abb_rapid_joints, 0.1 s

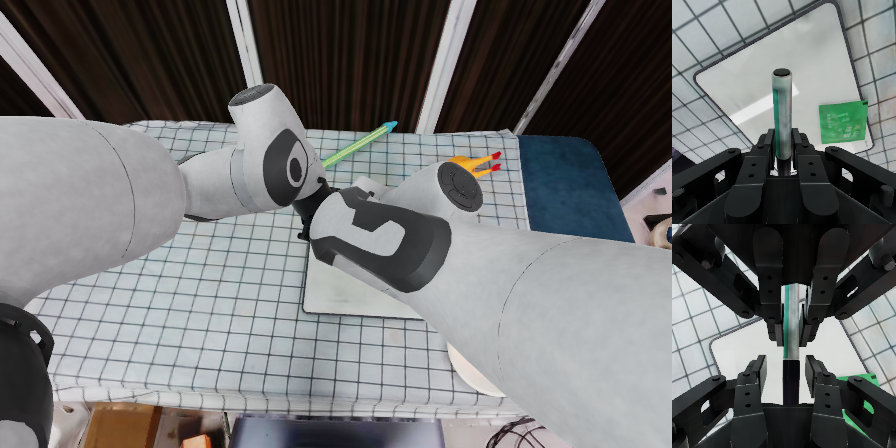R joints 22 7 2 -138 46 158 -127, 501 -17 142, 17 38 -91, 90 -43 0, 35. L joints 3 19 -21 -119 -21 131 -111, 523 16 143, -17 -35 -92, 90 -44 0, 14. Camera 183 -8 792, 49 3 -87, 6 -100 0
T_ROB_R: MoveAbsJ [21.7,7.3,1.8,-137.9,46.3,157.8,-127.4], vmax, fine, tool0;
T_ROB_R: g_MoveTo 35.2;
T_ROB_L: MoveAbsJ [3.3,18.6,-21.3,-118.9,-21.4,130.9,-111.4], vmax, fine, tool0;
T_ROB_L: g_MoveTo 13.8;

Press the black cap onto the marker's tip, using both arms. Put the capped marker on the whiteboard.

T_ROB_R: MoveAbsJ [20.6,5.0,0.9,-140.3,45.9,157.2,-129.1], vmax, fine, tool0;
T_ROB_R: g_MoveTo 35.3;
T_ROB_L: MoveAbsJ [3.4,18.6,-20.8,-118.8,-21.3,130.6,-111.2], vmax, fine, tool0;
T_ROB_L: g_MoveTo 0.1;
